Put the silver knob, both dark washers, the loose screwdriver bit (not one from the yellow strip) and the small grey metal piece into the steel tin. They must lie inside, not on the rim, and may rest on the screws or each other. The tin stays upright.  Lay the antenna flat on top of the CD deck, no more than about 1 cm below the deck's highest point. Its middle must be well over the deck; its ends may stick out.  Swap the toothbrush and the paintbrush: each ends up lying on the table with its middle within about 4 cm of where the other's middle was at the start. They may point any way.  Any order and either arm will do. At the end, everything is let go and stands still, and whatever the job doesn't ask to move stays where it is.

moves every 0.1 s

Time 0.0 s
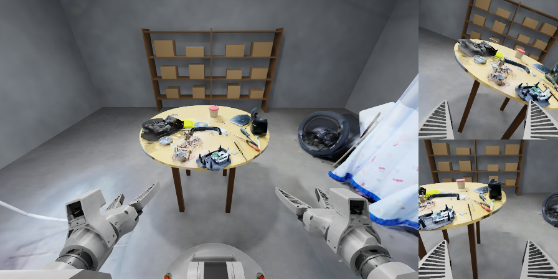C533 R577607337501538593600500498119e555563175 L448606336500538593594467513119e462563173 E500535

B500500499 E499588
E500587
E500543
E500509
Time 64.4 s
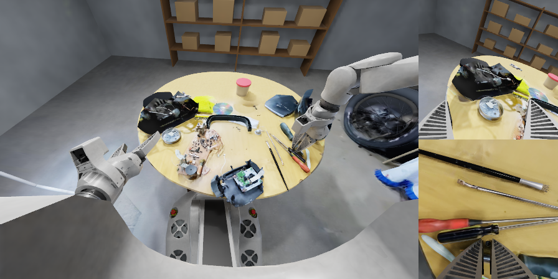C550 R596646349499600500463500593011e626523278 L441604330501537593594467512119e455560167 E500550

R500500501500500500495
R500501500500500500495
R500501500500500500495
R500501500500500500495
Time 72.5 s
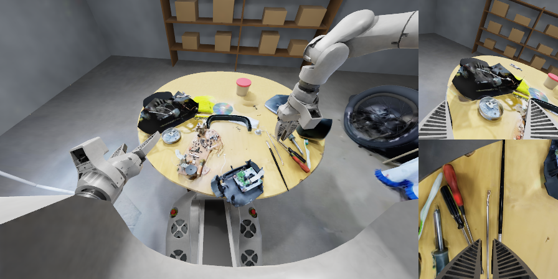C550 R574632353500600499401500487016e617524294 L441604330501538593594467512119e455560167 E500550

R499499502
R499498502
R499498502
R499498502
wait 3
R500511501
R500521501
R500524500
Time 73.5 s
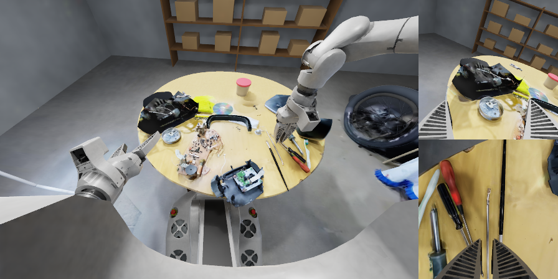C550 R574636353499600500401499487016e617526294 L441604330501538593594467512119e455560167 E500550

R499516500
R499513501
R499513502
R499513501
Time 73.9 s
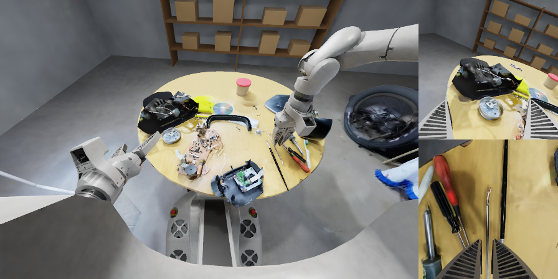C550 R574641353499600500401499487016e616528295 L441604330501538593594467512119e455560167 E500550

R499511501
R499508501
R499507501
R499507501
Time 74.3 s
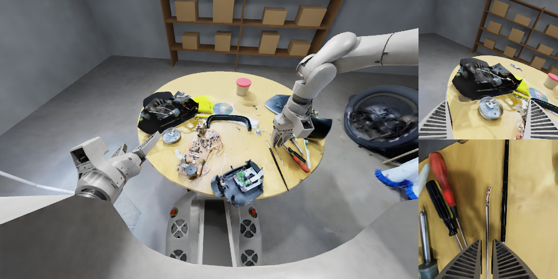C550 R574644353499600499401499487016e616530295 L441604330501538593594467512119e455560167 E500550

R500507502
R500506502
R499505501
R499503501500500499495
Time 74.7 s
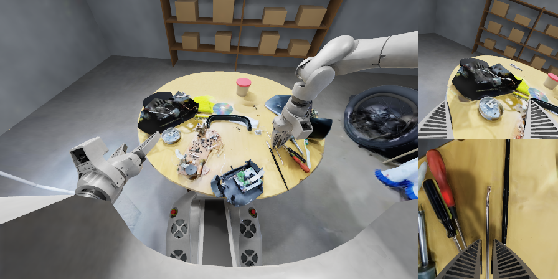C550 R574645353500600500401500487015e616530295 L441604330501538593594467512119e455560167 E500550

R499502501500500499495
R500502501500500500495
hold
hold
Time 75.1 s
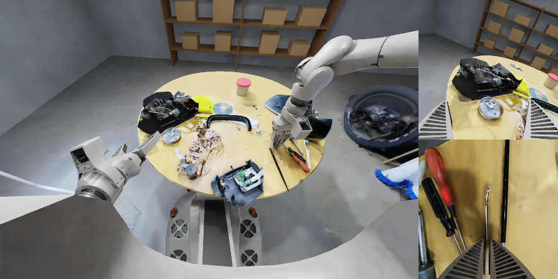C550 R574646353500600500401500487007e615531296 L441604330501538593594467512119e455560167 E500550

hold
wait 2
R500501500500500500495
R500500500500500500495
hold
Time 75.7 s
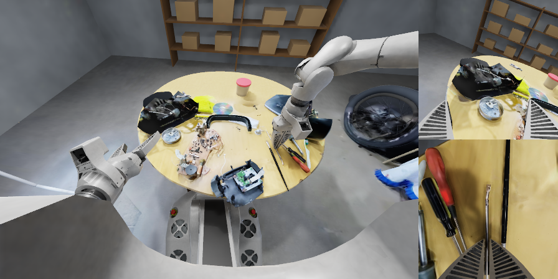C550 R574646353500600500401500487004e615531295 L441604330501538593594467512119e455560167 E500550

hold
hold
R500500500500500500508
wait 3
R500492500
R500484500
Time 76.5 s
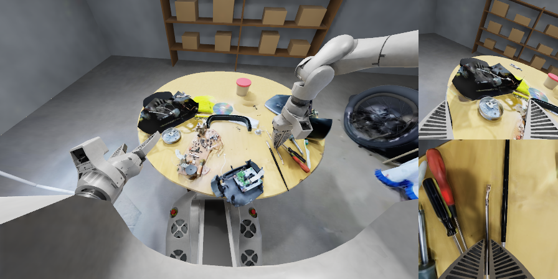C550 R574644353500600500401500487004e616530295 L441604330501538593594467512119e455560167 E500550

R494470495
R489460489500499500500
R475459478501496500500
R464463468501494500500
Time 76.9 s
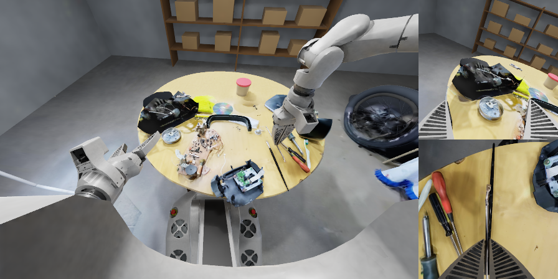C550 R566630346500600499401500484004e618524293 L441604330501538593594467512119e455560167 E500550

R454474459500492500500
R451483456500491500500
R450493453500491500500
R449498452500491500500
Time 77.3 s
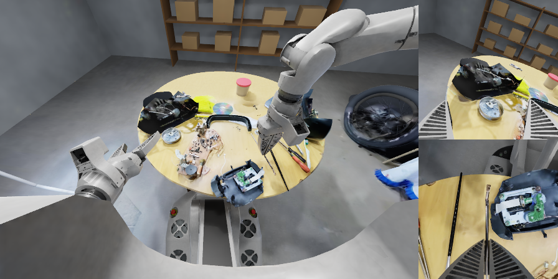C550 R547625328500600500404500472004e617519294 L441604330501538593594467512119e455560167 E500550

R451500452500492500500
R452501453500493500500
R463508463500495500500e476490524
R473515472499497499500e476491522
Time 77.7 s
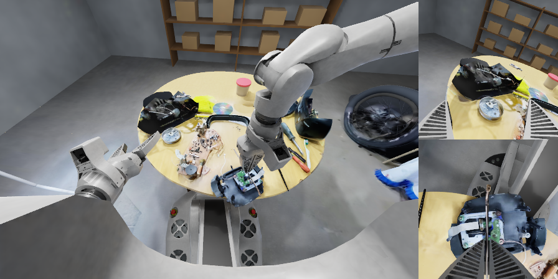C550 R530627311499600500406499465004e610518301 L441604330501538593594467512119e455560167 E500550

R486518488
R495522495
R500519497
R500513498e495494504
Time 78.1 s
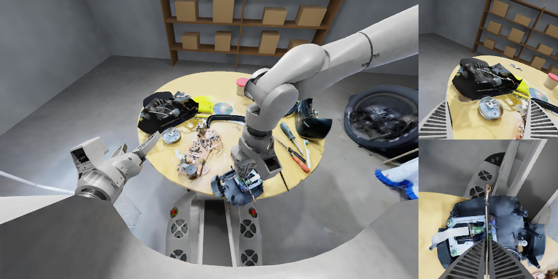C550 R528634309500600499407500464004e606519305 L441604330501538593594467512119e455560167 E500550

R500506499e495491503
R499499505
R500499503
R500500502
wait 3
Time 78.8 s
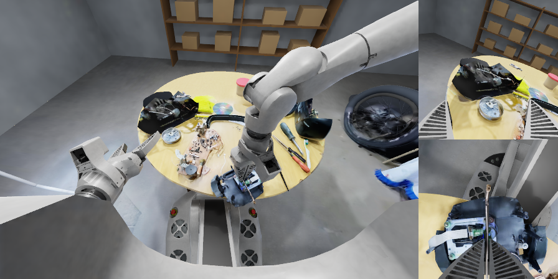C550 R528635309500600500407500464004e605517306 L441604330501538593594467512119e455560167 E500550

hold
hold
hold
R500500500500500500514
R500500500500500500511
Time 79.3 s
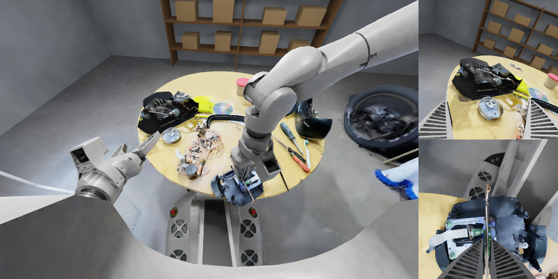C550 R528635309500600500407500464011e605517306 L441604330501538593594467512119e455560167 E500550

R500500500500500500507
hold
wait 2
R500492500
R500484500
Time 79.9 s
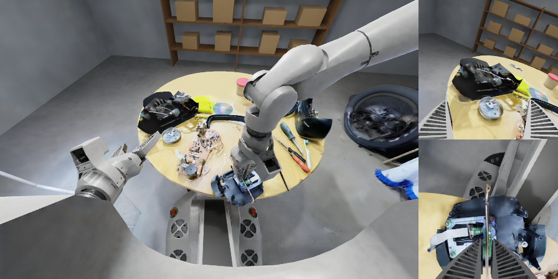C550 R527633309500600500407500464014e606516305 L441604330501538593594467512119e455560167 E500550

R510479503500501500509
R520478507500502500509
R539486514500506500505e529487470
R553494519500510500500e536495460
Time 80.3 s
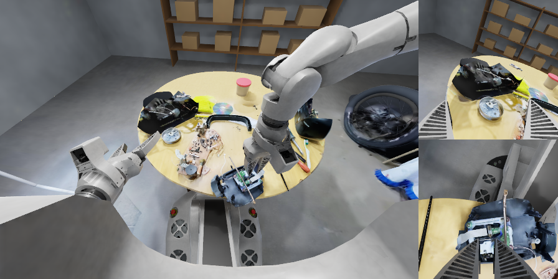C550 R539628312501600499405500469022e614512296 L441604330501538593594467512119e455560167 E500550

R558494527501514501500
R560496527501517501500
R563497527501519500500
R563497526500519500500
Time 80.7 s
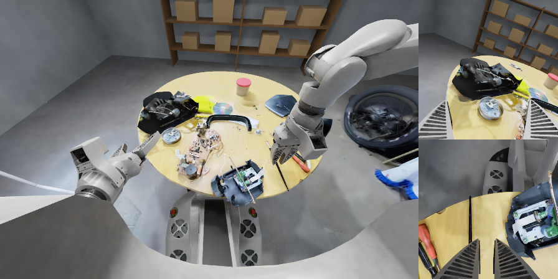C550 R564627322500600499400500492022e626516278 L441604330501538593594467512119e455560167 E500550

R564498526500519501500
R565500525501519500500
R564504524501518500500e506507480
R563507523500517500500e503501490
